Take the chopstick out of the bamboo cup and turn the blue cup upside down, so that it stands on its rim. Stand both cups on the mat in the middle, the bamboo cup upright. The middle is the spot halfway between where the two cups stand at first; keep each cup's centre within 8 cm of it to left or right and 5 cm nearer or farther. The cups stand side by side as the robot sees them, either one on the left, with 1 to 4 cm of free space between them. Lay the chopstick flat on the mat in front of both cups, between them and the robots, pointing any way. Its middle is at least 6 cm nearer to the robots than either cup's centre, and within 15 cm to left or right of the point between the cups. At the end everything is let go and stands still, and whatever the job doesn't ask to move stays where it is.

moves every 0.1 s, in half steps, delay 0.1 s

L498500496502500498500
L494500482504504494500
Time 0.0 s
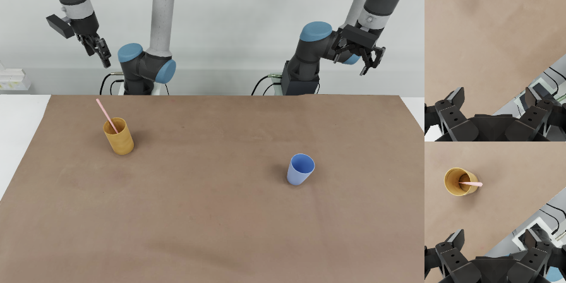C555 R409643430501600500426501567085 L612646427502600501426501567085

L488502460510508484500
L478504432516514474500
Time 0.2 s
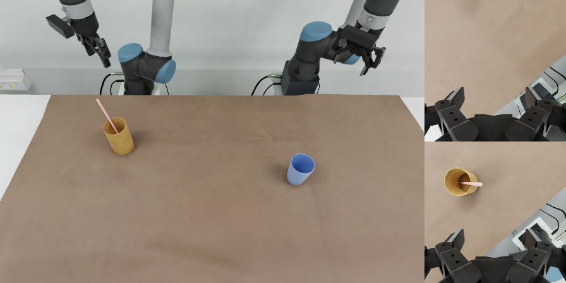C555 R409643430501600500426501567085 L612645427502600501426501567085

L466510404522522464500
L453518378526528456500
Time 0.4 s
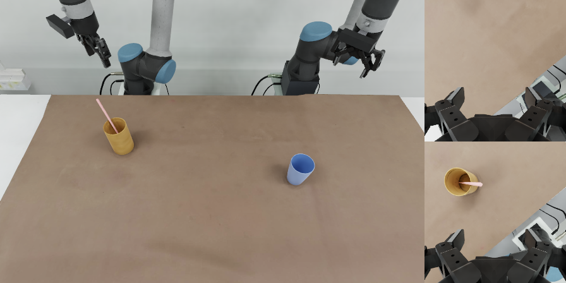C555 R409643430501600500426501567085 L611646423507600504428503569085

L435532354530536448500
L417546336534542440500
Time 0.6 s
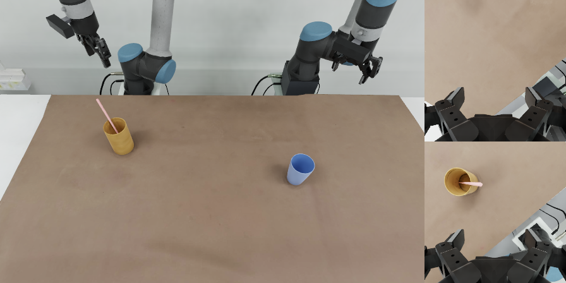C555 R409643430501600500426501567085 L609646416516598508432505573085

L399564321536546434500
L383584315538552430500
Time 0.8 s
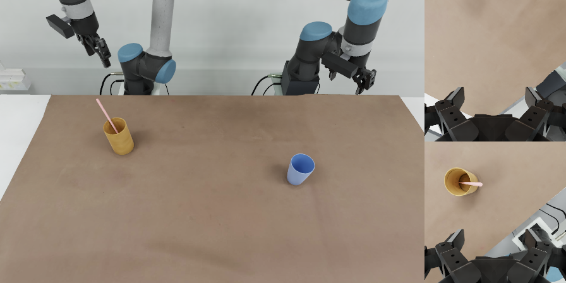C555 R409643430501600500426501567085 L604648406528595513439507579085

L367604317536554430500
L357622323536556430500
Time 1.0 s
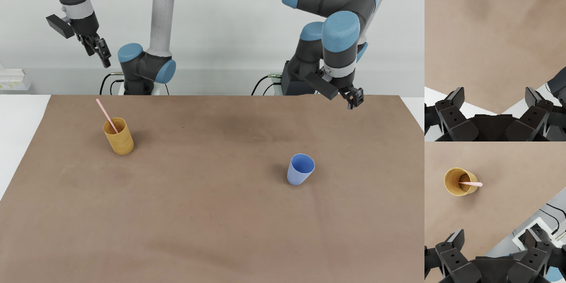C555 R409643430501600500426501567085 L598653395543589516448509585085

L387600369528544448500
L385608381526544450500
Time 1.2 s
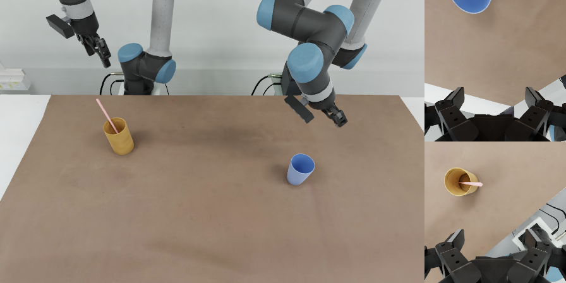C555 R409643430501600500426501567085 L590659384557580517460509591085

L387614395526544452500
L384622401524544454500
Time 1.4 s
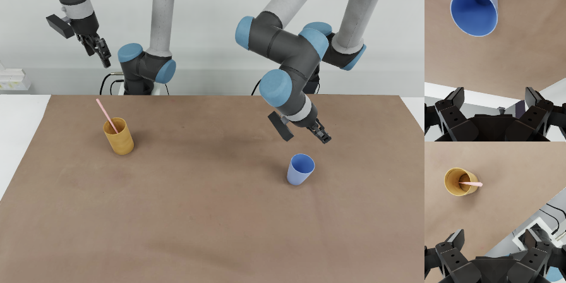C555 R409643430501600500426501567085 L583665377566573516469508595085

L388622411524542456500
L402610428520536462500
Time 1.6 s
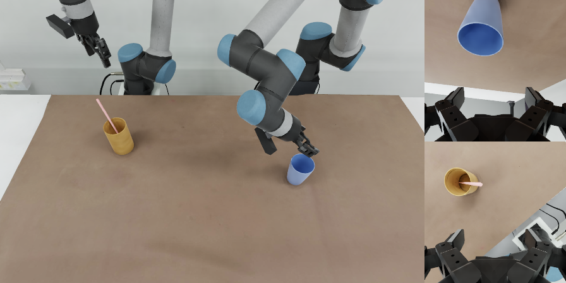C555 R409643430501600500426501567085 L576672370574566513478506597085

L426586450516528470500
L452560470510518480500
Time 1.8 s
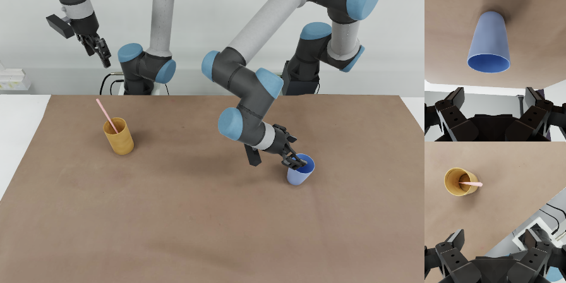C555 R409643430501600500426501567085 L570679366580559509486503599085

L472536484506510488500
L486520494504506494500
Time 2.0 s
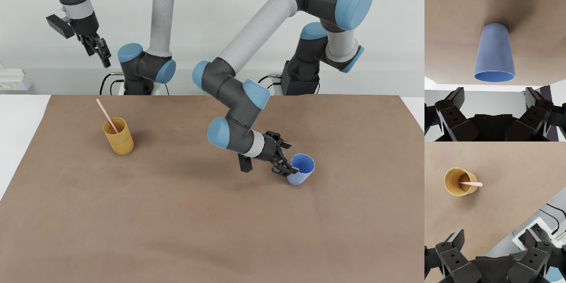C555 R409643430501600500426501567085 L566683363583555507491501600085

L492510498
L496506500
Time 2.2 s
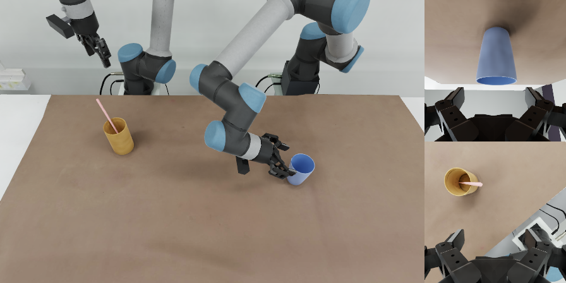C555 R409643430501600500426501567085 L565684363584554506492501600085

L498504500
hold
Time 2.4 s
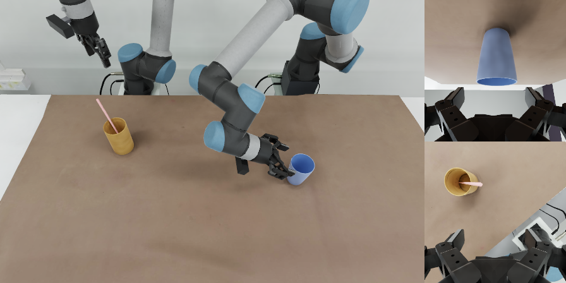C555 R409643430501600500426501567085 L565685362584553506493500600085

hold
hold
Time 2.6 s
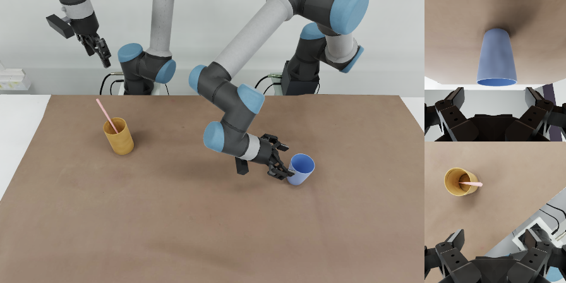C555 R409643430501600500426501567085 L565685362585553506493500600085

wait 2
R500502496500496500500
R502510486500486500500
R506522472500472500500
R510536456500454500500
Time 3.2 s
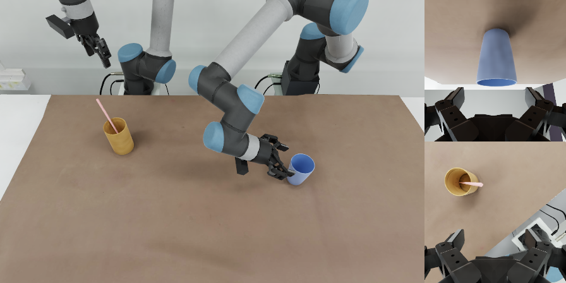C555 R409643429501600500425501566085 L565685362585553506493500600085

R516550438500436500500
R522564424500418502500
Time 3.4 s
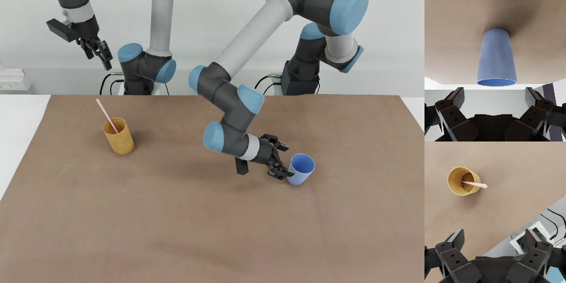C555 R410645427501600500420501560085 L565685362585553506493500600085

R530576414500406502500
R538586410500396502500
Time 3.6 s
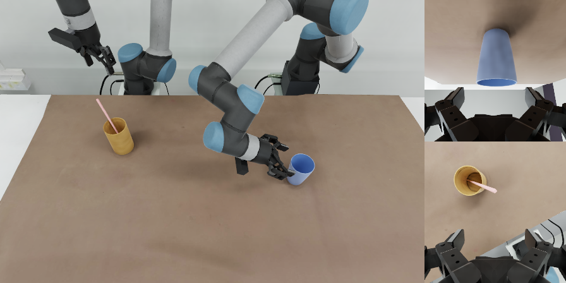C555 R411648423501600500411501546085 L565685362585553506493500600085

R546594408500392502500
R552598412500390502500
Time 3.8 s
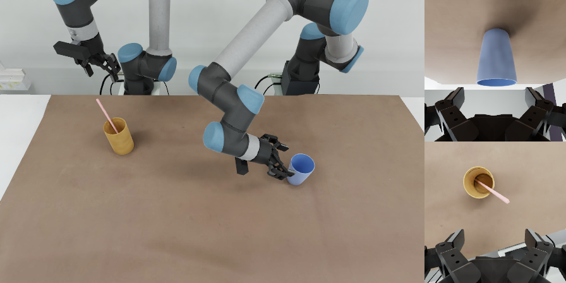C555 R413653417501600500404501527085 L565685362585553506493500600085

R554598418500392502500
R556594426500400502500
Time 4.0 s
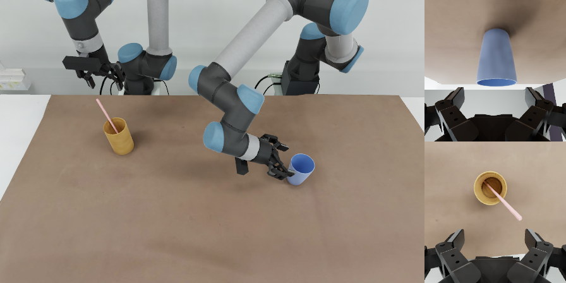C555 R416659412501600500400501504085 L565685362585553506493500600085

R552586438500410502500
R546574450500426500500
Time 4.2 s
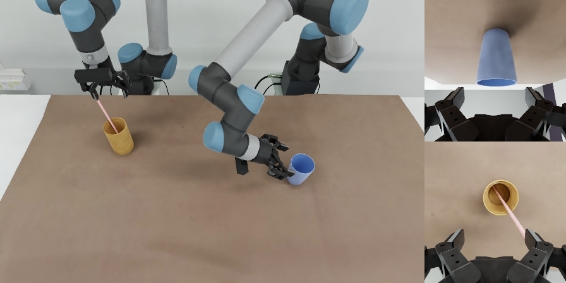C555 R419664407500600500402500482085 L565685363585553506493500600085

R536556464502444500500
R524538478502464500500
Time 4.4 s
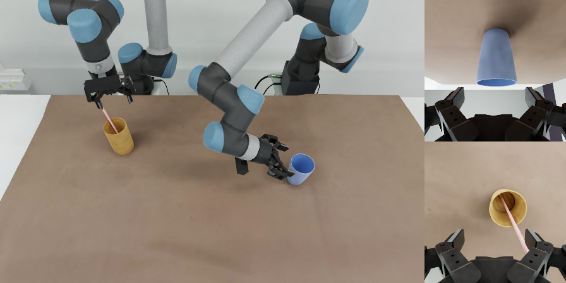C555 R422669404500600500406500466085 L565685363585553506493500600085

R514524488502480500500
R508514494500490500500
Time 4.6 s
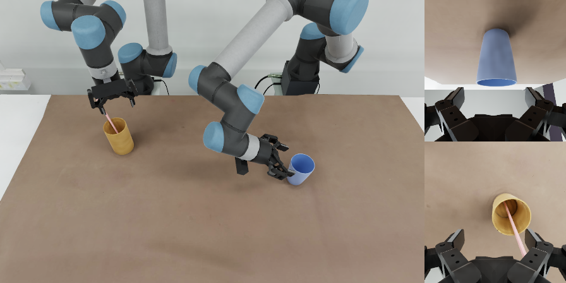C555 R423671402500600500409500458085 L565685363585553506493500600085

R504508498
R502506500
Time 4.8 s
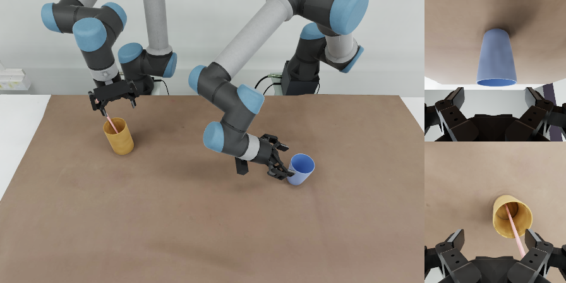C555 R424672402500600500410500456085 L565685363585553506493500600085

R502504500
hold
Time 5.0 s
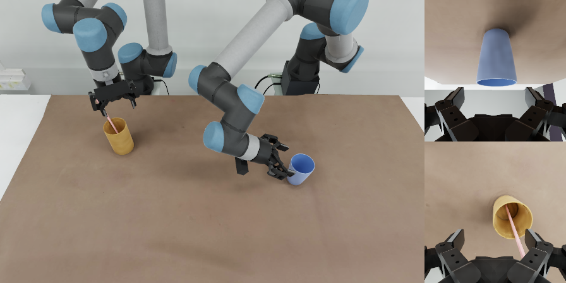C555 R424672402500600500410500456085 L565685362585553506493500600085

hold
hold
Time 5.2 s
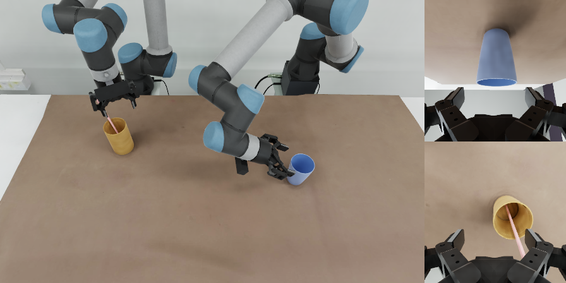C555 R424672402500600500411500455085 L565685362585553506493500600085

hold
R500500500500500500460 L506510502
R500500500500500500460 L512518504
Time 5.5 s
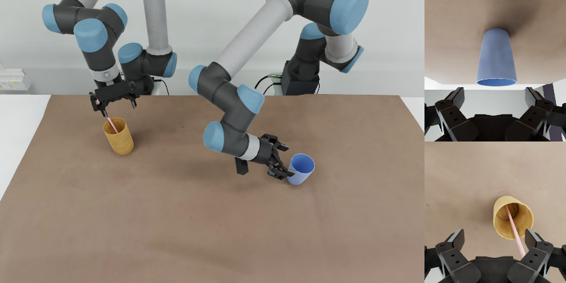C555 R424672402500600500411500455085 L565685363585553506493500600085

R500512500500500500460 L518528504
R500524500 L524534504
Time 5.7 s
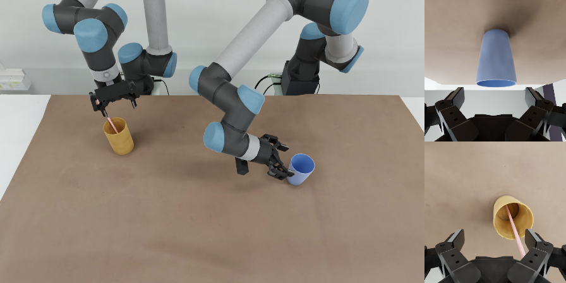C555 R424672402500600500411500455081 L565686363585553506493500600085

R500534500500500500460 L526538504
R500542500500500500474 L528540504
